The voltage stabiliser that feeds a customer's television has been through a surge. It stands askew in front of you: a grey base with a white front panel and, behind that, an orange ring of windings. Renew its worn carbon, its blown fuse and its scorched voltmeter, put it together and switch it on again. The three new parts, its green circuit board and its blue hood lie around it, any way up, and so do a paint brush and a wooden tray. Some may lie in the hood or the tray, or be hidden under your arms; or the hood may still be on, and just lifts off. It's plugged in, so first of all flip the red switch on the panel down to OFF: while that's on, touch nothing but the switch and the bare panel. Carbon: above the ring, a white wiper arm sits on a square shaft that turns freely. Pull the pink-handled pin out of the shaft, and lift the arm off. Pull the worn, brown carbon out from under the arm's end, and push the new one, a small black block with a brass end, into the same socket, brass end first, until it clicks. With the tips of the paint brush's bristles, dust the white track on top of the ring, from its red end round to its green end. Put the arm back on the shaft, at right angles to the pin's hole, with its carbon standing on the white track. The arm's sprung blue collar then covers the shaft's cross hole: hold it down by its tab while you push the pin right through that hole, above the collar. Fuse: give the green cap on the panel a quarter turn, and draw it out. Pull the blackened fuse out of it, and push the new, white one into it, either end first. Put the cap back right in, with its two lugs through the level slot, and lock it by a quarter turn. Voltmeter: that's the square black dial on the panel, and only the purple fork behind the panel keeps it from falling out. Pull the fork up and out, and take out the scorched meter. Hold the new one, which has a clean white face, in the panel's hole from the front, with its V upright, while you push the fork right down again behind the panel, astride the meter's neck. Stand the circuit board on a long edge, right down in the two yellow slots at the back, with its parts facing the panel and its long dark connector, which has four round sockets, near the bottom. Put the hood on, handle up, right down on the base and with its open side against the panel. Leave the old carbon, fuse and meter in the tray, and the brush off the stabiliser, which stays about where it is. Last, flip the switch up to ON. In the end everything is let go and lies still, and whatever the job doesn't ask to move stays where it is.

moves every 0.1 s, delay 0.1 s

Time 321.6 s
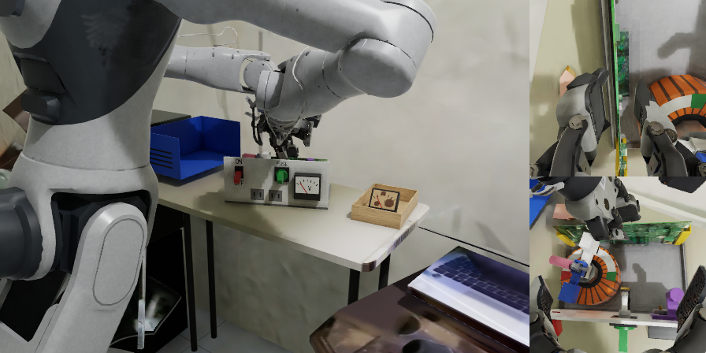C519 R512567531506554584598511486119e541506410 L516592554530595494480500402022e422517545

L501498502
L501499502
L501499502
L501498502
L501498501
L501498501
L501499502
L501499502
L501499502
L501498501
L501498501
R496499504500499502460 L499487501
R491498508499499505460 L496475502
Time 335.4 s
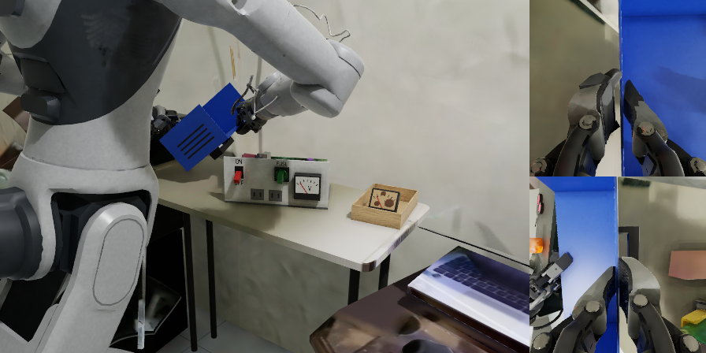C519 R480571579454549574565575491002e528523457 L440576589563546563572435476002e330521524

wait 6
L500500499500500500529
L500500499500500500529
L499501500500500500522
L499503500500500500505
L498503500
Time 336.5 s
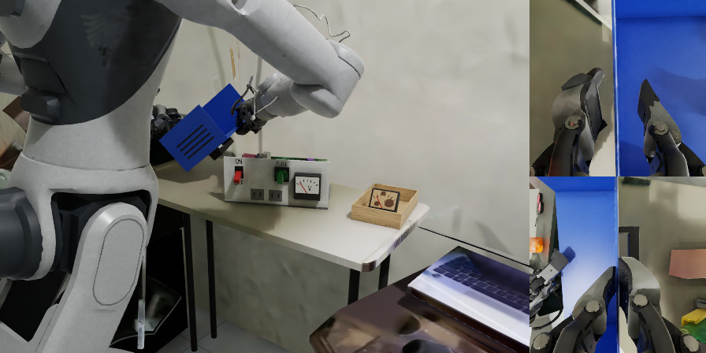C519 R480571579454549574565576491002e528523457 L440575589564545562571434475029e330521524

L498504500
L498504500
L498504500
L498503500
L498503499
L498503499
L498503499
L498503499
L498504499
L498503500
L499502500
L499502500
L499502500
L499502500
L499502500
L499502500
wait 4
L495495499
L491490498
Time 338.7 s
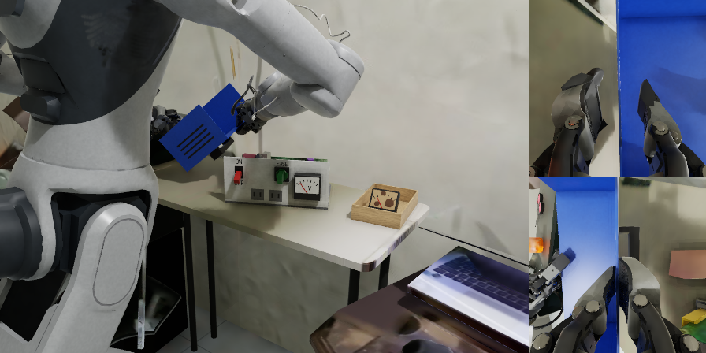C519 R480571579454548574565576491002e528523457 L439576589563546562571434476029e328520524

L486484498
L483481498
R503488498500495495499 L484478495502505501500
R506476495499491491499 L487476492502511502500
R510467495500489488499 L490480494502513503500
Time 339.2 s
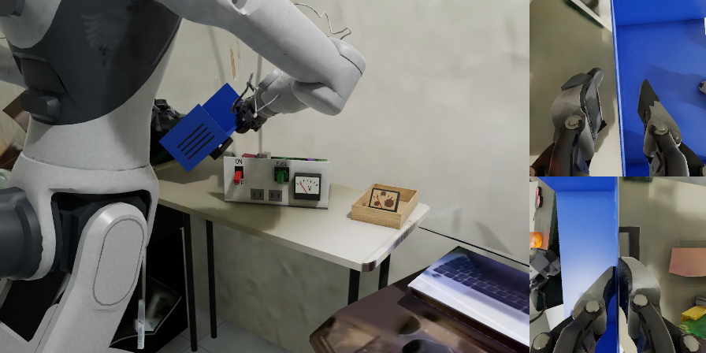C519 R480567578452552570569572495002e530519457 L432567587567545558570435470029e322508526

R512466494500488487499 L493482496503513503500
R511467493501488487499 L496484498503512503539e494461519
R511466493502488487499 L498485500502512503539e497464518
R509468492502488487499 L499484501502513503527
R509468493502488486499 L499483503502512503508
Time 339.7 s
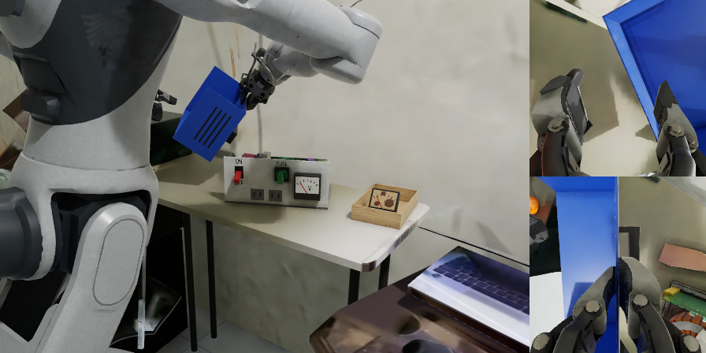C519 R484551573449562560583555513002e536506459 L430558586577546544564439452067e318492533

R508470492502488486499 L499482505503512502500
R507471492503489487499 L501480505503512502500
R507474492504489487499 L501480507503511502500
R507477491504489486499 L504479507503511502500
R507480490505490486499 L505480507503511502500
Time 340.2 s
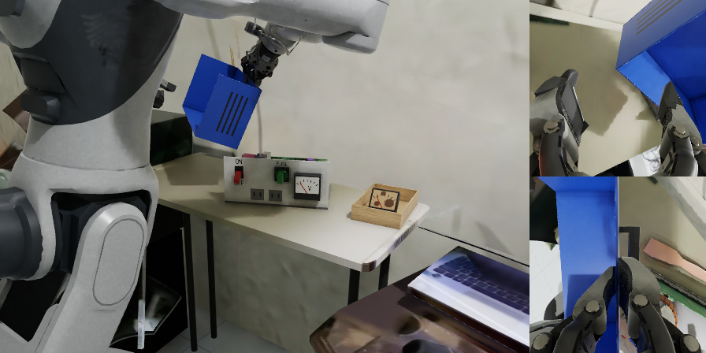C519 R486538569453571553588532535002e540495460 L431549588583549528554444438067e317487534

R506480490505490487499 L508478506503512502500
R506483489505490487499 L510478506503512502500
R506484490506490487499 L512478505503512502500
R506486489507490487499 L514480503503511502500
R507487488507490487499e507483488 L516480502503511501500
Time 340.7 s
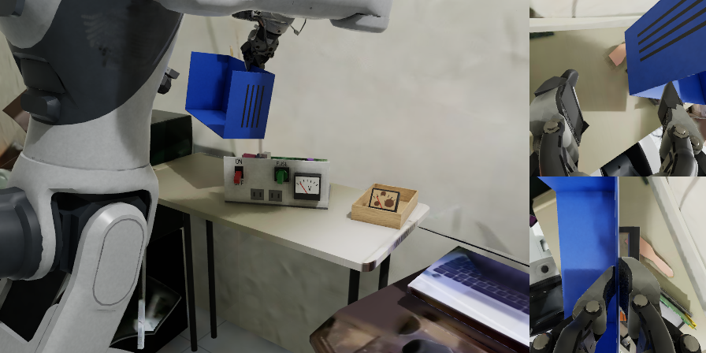C519 R488529563460575552584507554002e542487457 L436540590585551513542448426067e320482540

R507489487507491488499e507484486 L518481499502511501500
R507490488508491488499 L519483499502511502500
R507492487509491488499 L522484496503511502500
R507493487509491488499 L524485495503511502500
R508495486510491489499 L526486493502511502500
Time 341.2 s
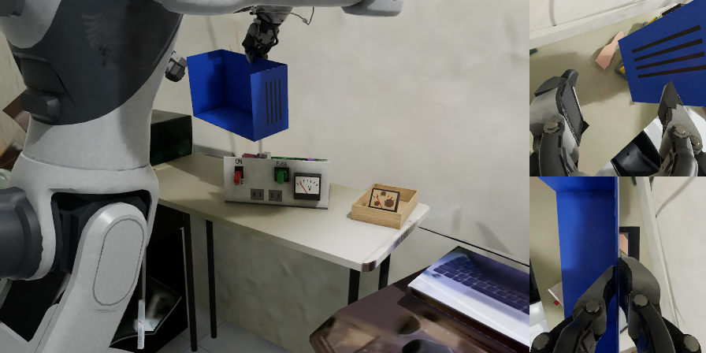C519 R491525557467576556571481568002e545482450 L445532588585553498528451417067e329473551

R508496486510491489499 L527487492503510502500
R509499484510492490499 L530489490503510502500
R509499485511492490499 L531491487502510501500
R510501484511492491499 L532493486502510502500e530485519
R510503483510492491499 L532495485501510502500e531488517
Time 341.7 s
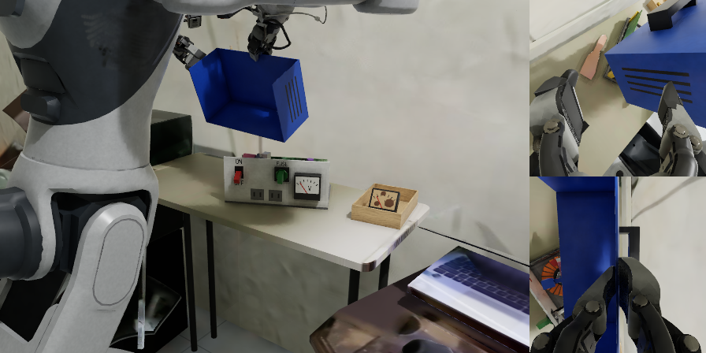C519 R494523550471569566552454572002e548482439 L460527583582556486515455412067e342462561

R511505483510492492499 L534495483501509501500
R512506484511492492499 L534497482502508501500
R509506489507496496499 L522498488501505501500
R509507489506496496499 L521499488501505501500
R510507488510493494499 L527499486501506501500
